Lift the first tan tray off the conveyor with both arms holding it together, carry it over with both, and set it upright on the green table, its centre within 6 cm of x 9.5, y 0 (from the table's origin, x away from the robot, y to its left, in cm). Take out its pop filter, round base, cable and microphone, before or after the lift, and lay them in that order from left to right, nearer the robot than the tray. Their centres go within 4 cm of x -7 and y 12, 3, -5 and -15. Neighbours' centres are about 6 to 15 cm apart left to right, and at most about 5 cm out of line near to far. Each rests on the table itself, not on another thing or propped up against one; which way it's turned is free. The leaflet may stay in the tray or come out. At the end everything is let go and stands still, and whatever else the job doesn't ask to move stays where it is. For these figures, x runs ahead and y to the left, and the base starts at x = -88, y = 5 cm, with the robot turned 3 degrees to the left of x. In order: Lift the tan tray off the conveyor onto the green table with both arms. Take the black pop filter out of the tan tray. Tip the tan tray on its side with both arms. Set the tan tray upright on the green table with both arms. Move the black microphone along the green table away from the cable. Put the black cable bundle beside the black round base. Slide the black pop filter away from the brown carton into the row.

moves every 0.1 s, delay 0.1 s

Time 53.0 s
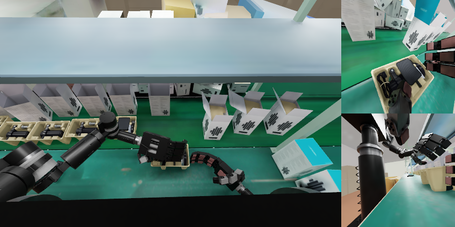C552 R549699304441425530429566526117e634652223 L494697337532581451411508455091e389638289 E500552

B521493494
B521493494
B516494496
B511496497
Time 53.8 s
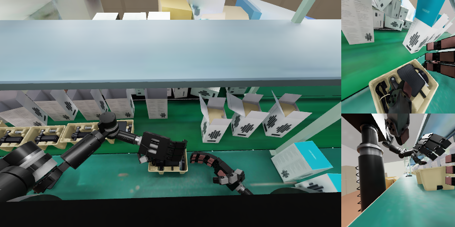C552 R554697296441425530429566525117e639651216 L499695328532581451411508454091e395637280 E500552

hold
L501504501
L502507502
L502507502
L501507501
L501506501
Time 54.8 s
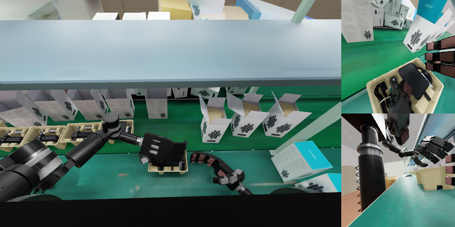C552 R554697296441425530429566525117e639651216 L500700329532581451411508454091e400635281 E500552

L500503500
L500503500
L501504501e510499500
L501503501e510498500
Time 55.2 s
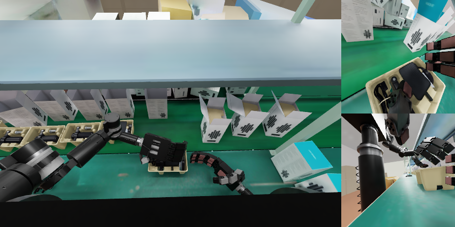C552 R554697296441425530429566525117e639651216 L500701330532581451411508454091e401635282 E500552

L501502500
L500503500
L500503500
L501502501
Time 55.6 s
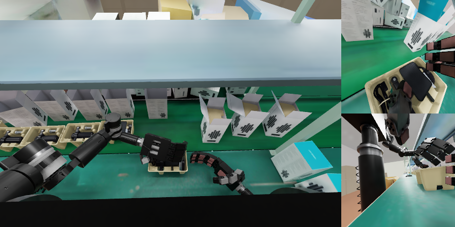C552 R554697296441425530429566525117e639651216 L500702330532581451411508454091e404634282 E500552

L501502501
L501502500499500500500
L500503500
L500503501
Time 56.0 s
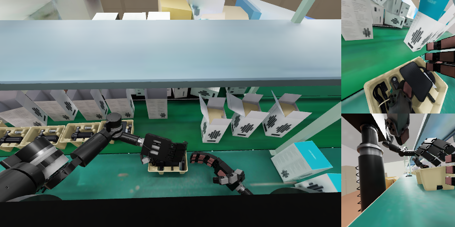C552 R554697296441425530429566525117e639651216 L501703330532581450411508454091e406634282 E500552

L501502501
L501502500
hold
hold
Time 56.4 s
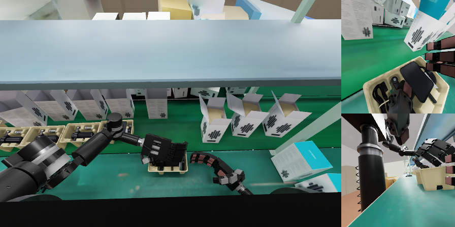C552 R554697296441425530429566525117e639651216 L501704330532581450411508454091e407633283 E500552

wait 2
L500501500
L500502500
L500503500
hold
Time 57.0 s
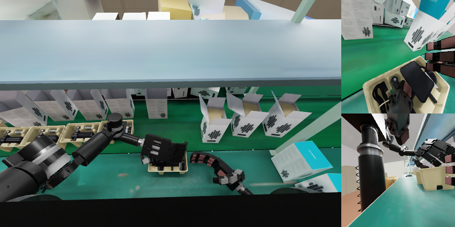C552 R554697296441425530429566525117e639651216 L501705330533581450411508454091e408632283 E500552

L500502500
L500503500
L500500500
L500500500
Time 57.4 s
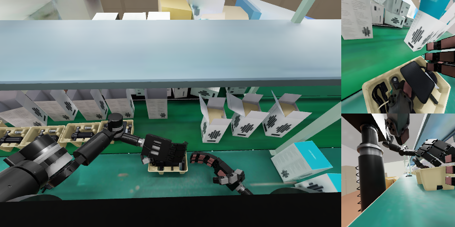C552 R554697296441425530429566525117e639651216 L501705330533581450411508454091e409632284 E500552

hold
hold
L500502500
L500503500
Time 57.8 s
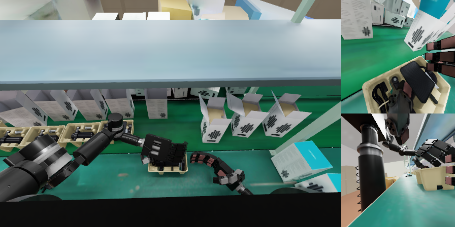C552 R554697296441425530429566525117e639651216 L501705330533581450411508454091e409632284 E500552

L500503500
L500500500
L500500500
hold
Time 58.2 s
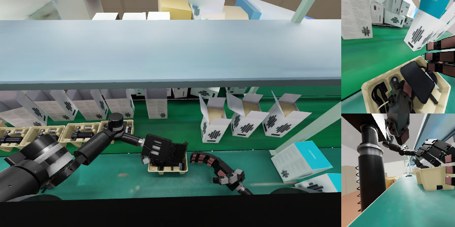C552 R554697296441425530429566525117e639651216 L501705330532581450411508454091e410631284 E500552

hold
L501501500500500500484
L502501500500500500484
L502500499500501500485
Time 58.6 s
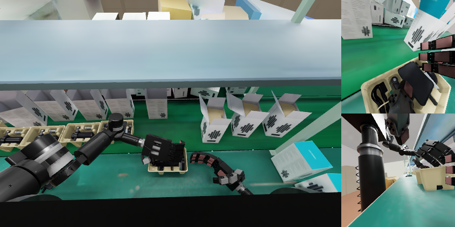C552 R554697296441425530429566525117e639651216 L501705330533581450411508454074e411631284 E500552

L502500499501501500483
hold
hold
hold
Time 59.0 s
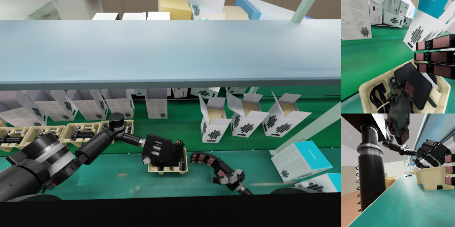C552 R554697296441425530429566525117e639651216 L502705330532581451411508455058e412631284 E500552

hold
L500491500
L500480500
L499478501
L500479501
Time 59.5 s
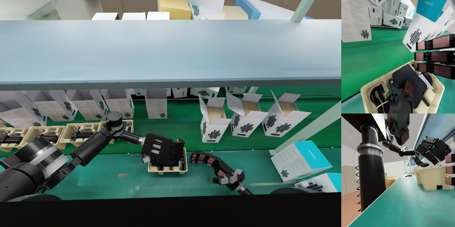C552 R554697296441425530429566525117e639651216 L502700330532581450411507455058e405634282 E500552

L500488500
L500497500
hold
hold
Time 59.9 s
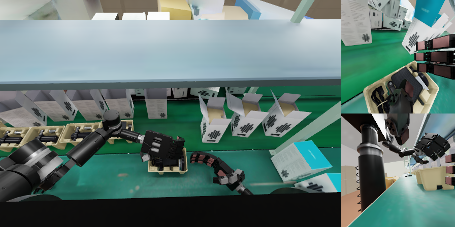C552 R554697296441425530429566525117e639651216 L502695330532581451411508455058e401635281 E500552

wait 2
L497504501500497500514
L494507502500494500514
L493507501500494500500
L495504500500496500500
L496504501500497500514
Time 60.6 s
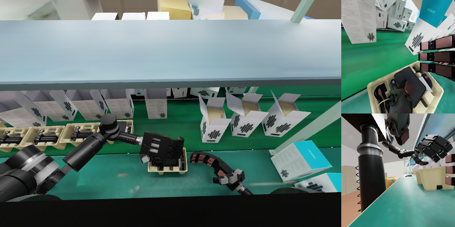C552 R554697296441425530429566525117e639651216 L500697331536581453415508449071e397638277 E500552

L495505502500497499514
L495505501499496499500
L496505501499496500500
L496505500500497500500
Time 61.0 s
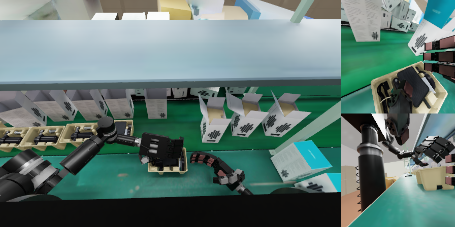C552 R554697296441425530429566525117e639651216 L498699331539580455417508444085e395640275 E500552

L497503500
L499503500
L500504500
L500504500
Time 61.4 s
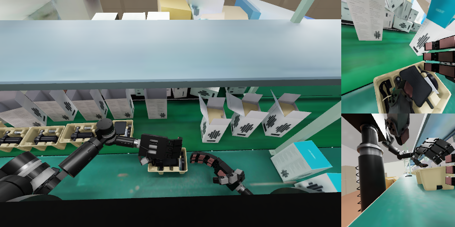C552 R554697296441425530429566525117e639651216 L497701332540580456419508442085e394641273 E500552

L500504500
L500503500
L500502500
L501502500
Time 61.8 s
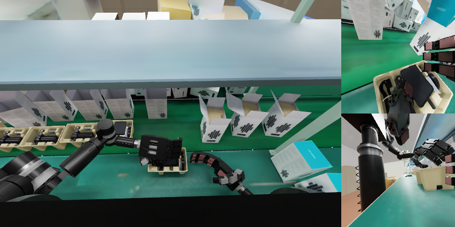C552 R554697296441425530429566525117e639651216 L497702332540580456419508442085e395641273 E500552

L501502500
L500502500
L500503500
L500503500
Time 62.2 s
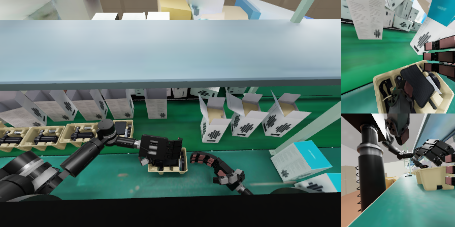C552 R554697296441425530429566525117e639651216 L497703332540580456419508442085e395641273 E500552

L500502500
L500502500
L500503500
L501503500
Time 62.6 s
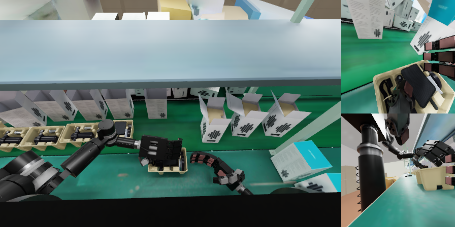C552 R554697296441425530429566525117e639651216 L497704332540580456419508442085e396641273 E500552

L501502500
hold
hold
hold
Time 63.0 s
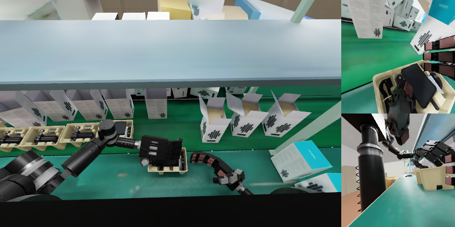C552 R554697296441425530429566525117e639651216 L497705332540580456419508442085e396641274 E500552

hold
L499501500500500500507
L498501501500500500507
L498501502
L498501502
L498501502
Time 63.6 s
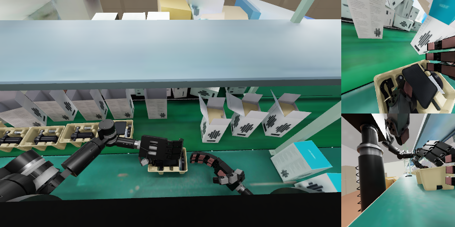C552 R554697296441425530429566525117e639651216 L496705332540580456419508442092e396641274 E500552

L498501501
L499500501
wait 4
L500502500
L500503500
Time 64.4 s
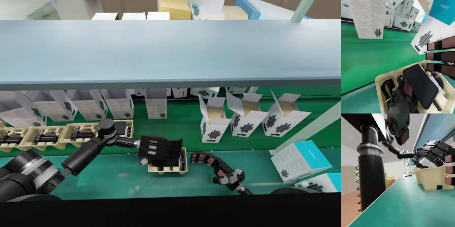C552 R554697296441425530429566525117e639651216 L496705333540580456419508442092e396640274 E500552

L500502499
hold
L500502500
L500503500
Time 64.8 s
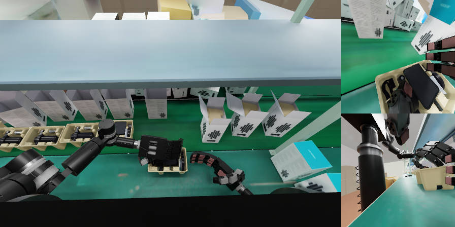C552 R554697296441425530429566525117e639651216 L495706333540580456419508442092e397640275 E500552

L500503500
hold
L501501500
L501502500
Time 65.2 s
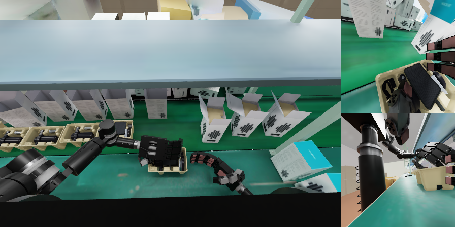C552 R554697296441425530429566525117e639651216 L495707333540580456419508442092e398640275 E500552

L500502500
L500502500
L500503500
L500503500
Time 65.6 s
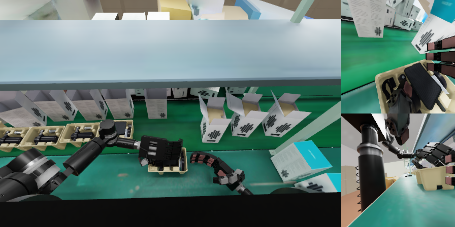C552 R554697296441425530429566525117e639651216 L496707332540580456419508442092e398640275 E500552

L500500500
L500500500
hold
hold
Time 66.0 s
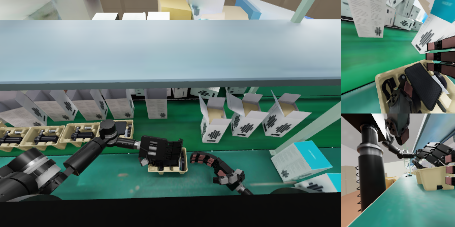C552 R554697296441425530429566525117e639651216 L496708333540580456419508442092e399640275 E500552

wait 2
L501501500500500500491
L502501500500500500491
L502500500
L502500499
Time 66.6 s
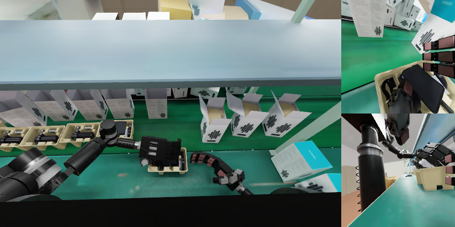C552 R554697296441425530429566525117e639651216 L496708333540580456419508442083e399639275 E500552

L503500500
L502500500
L501500499500500500488
L502501499500500500488
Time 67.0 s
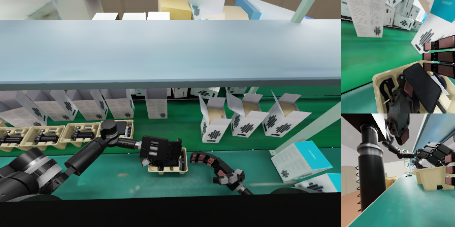C552 R554697296441425530429566525117e639651216 L497708332540580456419508442083e400639275 E500552

L502501500500500500489
L502500500500500500487
hold
hold
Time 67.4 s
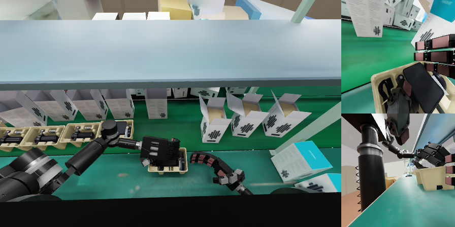C552 R554697296441425530429566525117e639651216 L498708332540580456419508442058e400639275 E500552

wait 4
L500494500
L500488500
L500480500
L500472500
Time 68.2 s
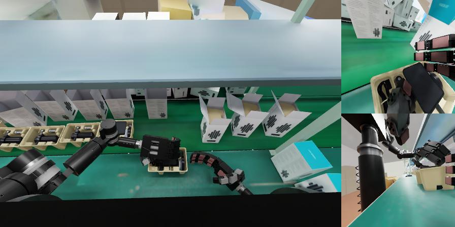C552 R554697296441425530429566525117e639651216 L498703332540580455419508442058e398640275 E500552

L499483500
L499497500
hold
hold
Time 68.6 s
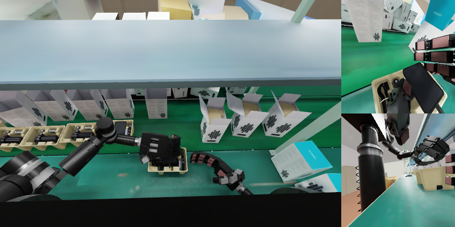C552 R554697296441425530429566525117e639651216 L498698332540580456419508442058e393641273 E500552

hold
L495501496
L490501493500498500500
L489501492
L489501491
L489501491500499500500
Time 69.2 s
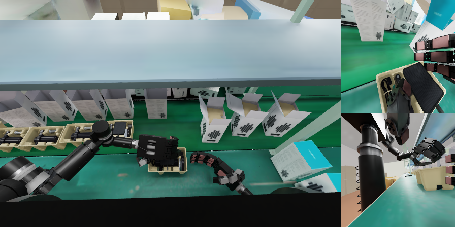C552 R554697296441425530429566525117e639651216 L495698330540580456420508441058e389643270 E500552

L489501491500498500500
L489501491
L493501494
L493501495500498500500
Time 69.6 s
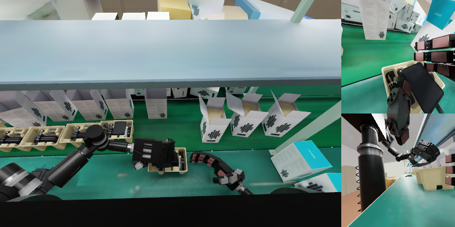C552 R554697296441425530429566525117e639651216 L490698325541580457421508440058e383645264 E500552

L491500493
L489501491
L489501491500498500500
L489501491
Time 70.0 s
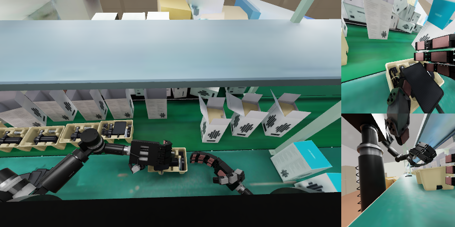C552 R554697296441425530429566525117e639651216 L487698322542580458422508438058e379647260 E500552

L489501491
L489500492500499500500
L493501494
L493501494500499500500
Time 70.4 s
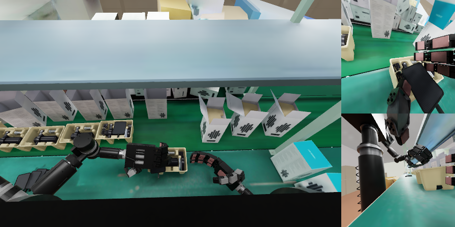C552 R554697296441425530429566525117e639651216 L482698318543580459423508436058e374648254 E500552

L491501492500498500500
L489501491
L489501491500499500500
L489501492500498500500
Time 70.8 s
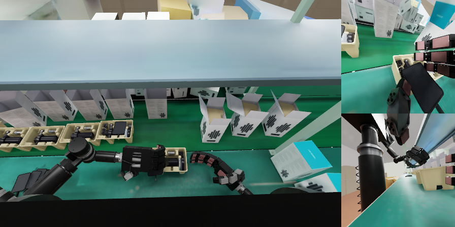C552 R554697296441425530429566525117e639651216 L479698315544580460424508435058e370649250 E500552

L489501491
L489502491500498500500
L494501495
L494501494
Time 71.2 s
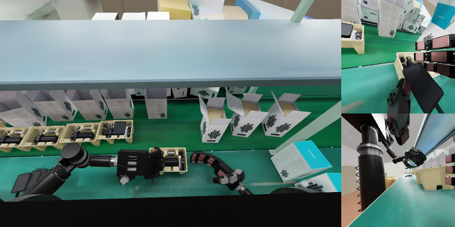C553 R554697296441425530429566525117e639651216 L474698311545580461426508433058e366649245 E500552

L491502492500499500500
L489503492
L489502492500498500500
L489502491
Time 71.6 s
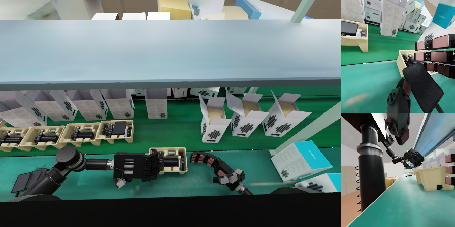C553 R554697296441425530429566525117e639651216 L470699308546580462428508431058e363649240 E500552

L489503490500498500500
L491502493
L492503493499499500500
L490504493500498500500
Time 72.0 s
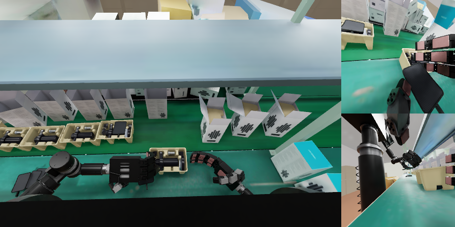C553 R554697296441425530429566525117e639651216 L466700304546580463429508430058e359648234 E500552

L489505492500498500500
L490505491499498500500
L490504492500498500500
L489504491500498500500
